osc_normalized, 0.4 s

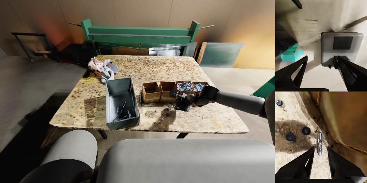R 450 -212 25, 31 23 -92, 87 -46 17, 37. L 167 234 -341, 14 0 -99, 0 -100 0, 89. Base. Camera 63 60 564, 70 -1 -71, -1 -100 0

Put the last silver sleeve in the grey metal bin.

[0.012, 0.008, -0.057, 0.004, 0.001, 0.003, 1.00, 0.000, 0.000, 0.000, 0.000, 0.000, 0.000, -0.98, 0.000, 0.000, 0.000]
